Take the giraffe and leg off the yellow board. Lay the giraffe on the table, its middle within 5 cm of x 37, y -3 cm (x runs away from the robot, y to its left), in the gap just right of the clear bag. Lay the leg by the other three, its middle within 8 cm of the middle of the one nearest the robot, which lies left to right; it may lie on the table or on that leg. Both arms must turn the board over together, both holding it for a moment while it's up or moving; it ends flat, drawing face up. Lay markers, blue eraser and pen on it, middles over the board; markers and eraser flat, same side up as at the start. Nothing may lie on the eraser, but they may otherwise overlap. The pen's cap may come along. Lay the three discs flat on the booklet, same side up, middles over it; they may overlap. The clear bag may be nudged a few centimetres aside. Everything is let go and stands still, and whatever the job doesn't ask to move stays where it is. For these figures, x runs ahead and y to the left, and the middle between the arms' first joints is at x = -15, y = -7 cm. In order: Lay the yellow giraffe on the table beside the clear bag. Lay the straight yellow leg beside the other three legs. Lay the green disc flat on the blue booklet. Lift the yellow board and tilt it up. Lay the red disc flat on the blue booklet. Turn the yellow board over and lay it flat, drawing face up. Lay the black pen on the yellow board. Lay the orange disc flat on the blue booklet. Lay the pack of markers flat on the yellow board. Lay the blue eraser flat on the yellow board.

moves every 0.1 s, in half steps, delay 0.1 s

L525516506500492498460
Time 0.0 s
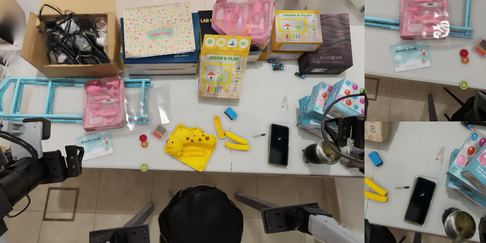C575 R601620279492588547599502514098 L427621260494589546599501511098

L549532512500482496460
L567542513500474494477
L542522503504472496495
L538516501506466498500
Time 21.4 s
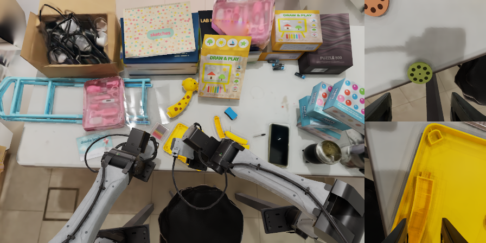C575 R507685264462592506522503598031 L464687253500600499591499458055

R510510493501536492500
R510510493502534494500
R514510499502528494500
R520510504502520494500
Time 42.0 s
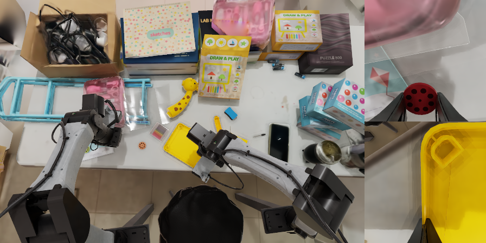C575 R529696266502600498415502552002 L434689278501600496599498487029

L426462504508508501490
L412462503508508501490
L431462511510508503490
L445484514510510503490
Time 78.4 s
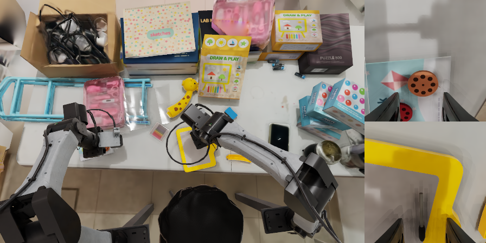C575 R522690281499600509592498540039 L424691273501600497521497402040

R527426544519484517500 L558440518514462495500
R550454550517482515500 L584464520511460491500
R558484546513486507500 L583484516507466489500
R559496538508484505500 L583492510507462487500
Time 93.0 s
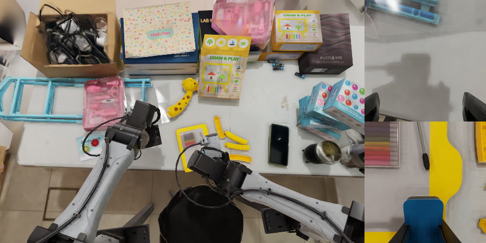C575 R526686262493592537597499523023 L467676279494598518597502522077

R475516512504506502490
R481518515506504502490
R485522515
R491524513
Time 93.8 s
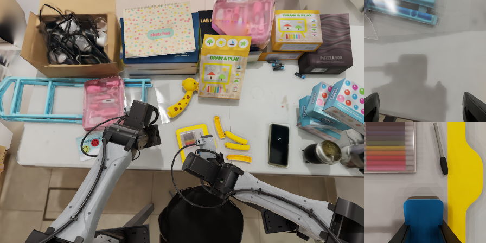C575 R521689263490591540598502521023 L467675279496598519598500521077

R506528504500502494490
R506524506500502494490
R506524506500502494490
R504524506500502494490
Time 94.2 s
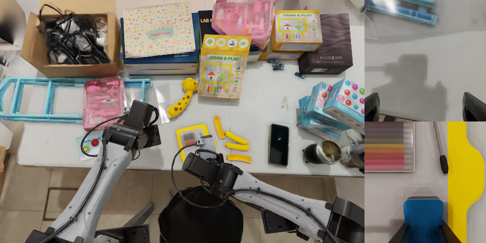C575 R522690263490591539598501521023 L467675279496598519598500521077

R504518506
R504510506
R502502504
hold
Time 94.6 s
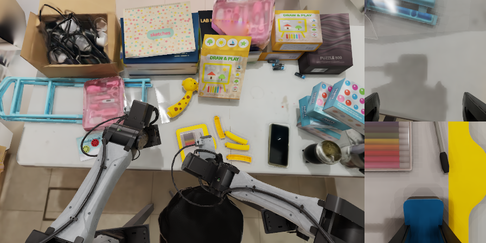C575 R522692263492592539598499521023 L467675279496598519598500521077

hold
hold
R500502500500500500525
R500502500500500500525
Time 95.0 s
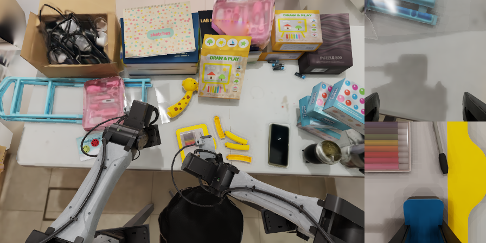C575 R522692263493592540598499520027 L467675279496598519598500521077

R500500500500500500516
hold
hold
hold
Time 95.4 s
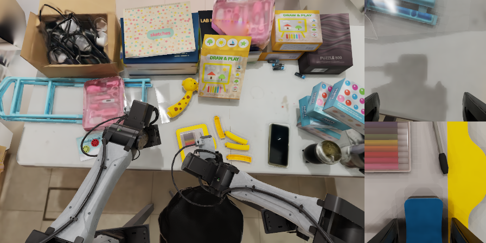C575 R522693263493592540598499520047 L467675279496598519598500521077

R498488500
R496474502502500502500
R492452505
R485428509505500508500
R491400515505500512500
R505380518507500514500
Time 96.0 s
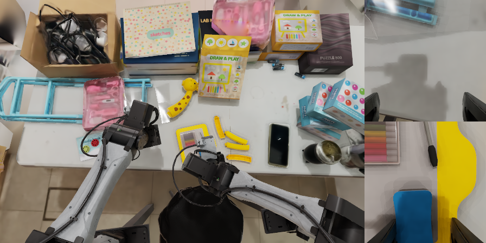C575 R525691262498593537598494520047 L467675279496598519598500521077

R525390518507498515500
R538412521507498514500
R547438516503498508500
R538466503
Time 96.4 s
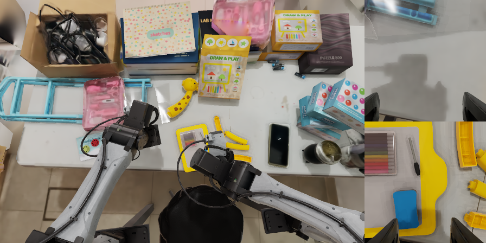C575 R529677264494591541598498519047 L467675279496598519598500521077

R532476502498494502500
R530476498498494504500
R532472500498494504500
R524470500498494506500
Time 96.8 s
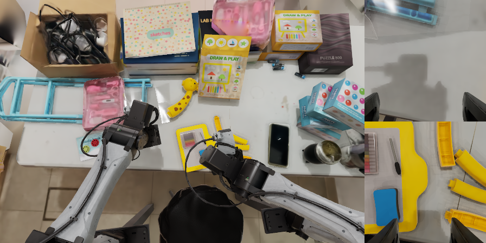C575 R535676265495591540598497518047 L467675279496598519598500521077

R520474498498494506500
R520478496498496504500
R518480497498496504500
R518480497498496504500
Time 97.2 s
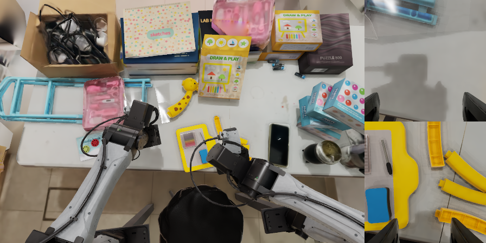C575 R539674265495591541598497519047 L467675279496598519598500521077

R518478497498496504500
R512480497498496504500
R506482498498496506500
R504484496498496506500
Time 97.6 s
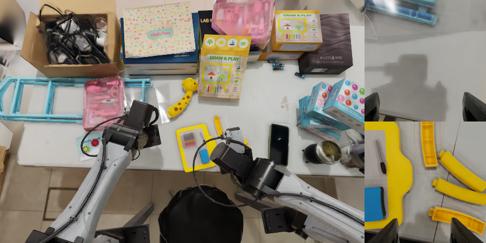C575 R541673266495591541598497519047 L467675279496598519598500521077

R502484496498496506500
R500482496498496506500
R500484496498496506500
R500486496498496504500
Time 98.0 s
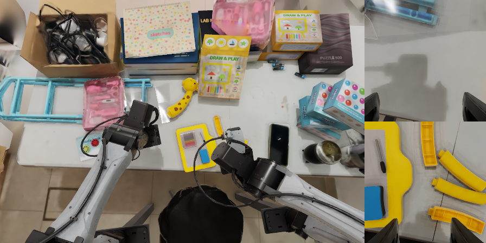C575 R541673265494591540598497519047 L467675279496598519598500521077

R500492498
hold
hold
hold
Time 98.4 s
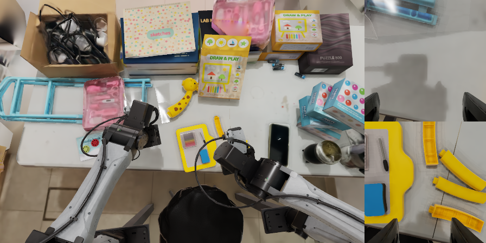C575 R541672265493592539598499521047 L467675279496598519598500521077

hold
hold
hold
R498496502
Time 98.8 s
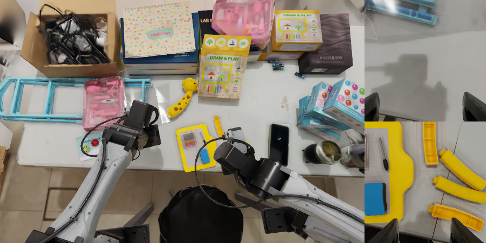C575 R541672265493592539598499521047 L467675279496598519598500521077

hold
R498496502
R498496502
R498498502
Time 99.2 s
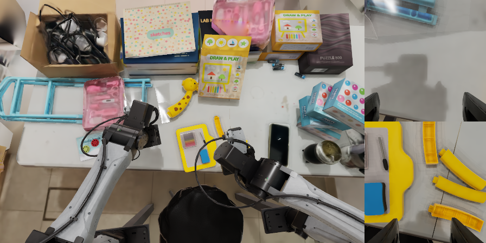C575 R541672265493592539598499521047 L467675279496598519598500521077

R498496502
R498496502
R498498502
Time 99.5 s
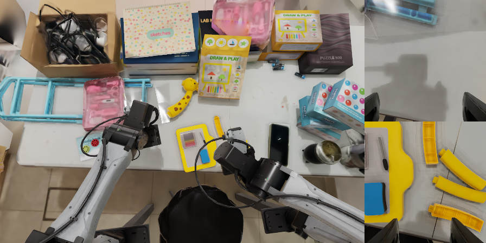C575 R541672265493592539598499521047 L467675279496598519598500521077

done
